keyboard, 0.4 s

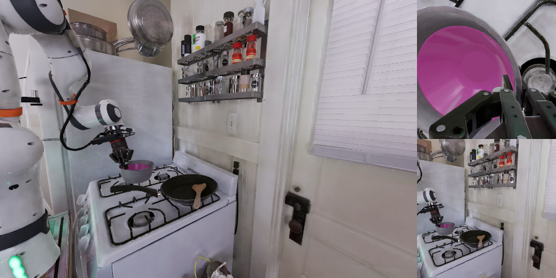R -429 300 775, 23 97 -10, -96 25 15, 11. Camera 442, 0 18 98, 100 -3 0

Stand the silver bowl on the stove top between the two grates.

> a12 f6 s29 e1 x11
